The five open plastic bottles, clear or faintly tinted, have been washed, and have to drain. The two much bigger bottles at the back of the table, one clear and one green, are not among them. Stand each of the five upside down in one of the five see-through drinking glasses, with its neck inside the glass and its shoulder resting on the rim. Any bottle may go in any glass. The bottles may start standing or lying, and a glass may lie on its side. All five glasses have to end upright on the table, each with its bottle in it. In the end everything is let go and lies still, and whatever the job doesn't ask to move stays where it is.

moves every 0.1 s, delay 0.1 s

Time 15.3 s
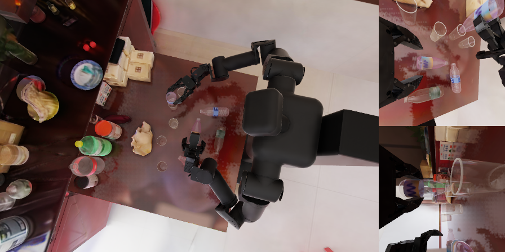C580 R471795337425514436565501424056e601759387 L507819285510585552598500482085e562769194

R500505500
R500506500
R500506500
R500506500
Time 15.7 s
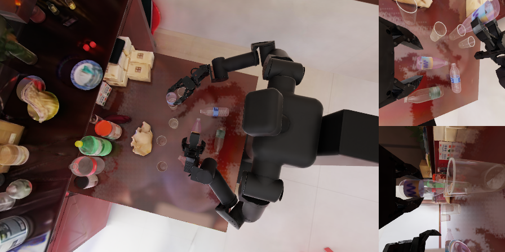C580 R471797337425514436565501424056e601760386 L507819285510585552598500482085e562769194

R500506500
R500506500
R500506500
R500506500
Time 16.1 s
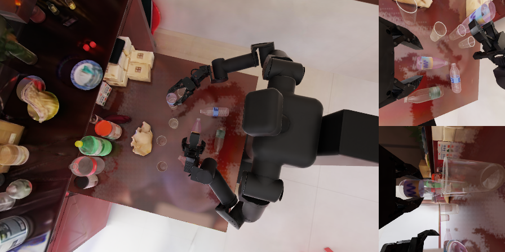C580 R471800337425514436565501424056e601761385 L507819285510585552598500482085e562769194

R500506501
R500505501
R500503501
R500502501
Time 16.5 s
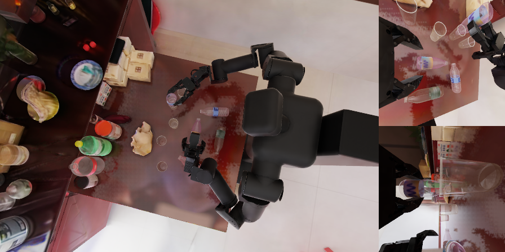C580 R471801337425513436565501424056e600761384 L507819285510585552598500482085e562769194

R500502501
R500502500
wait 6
R501501501500501499529 L500503501
R501501501500501499529 L500505502
R502500501500500500526 L501508505
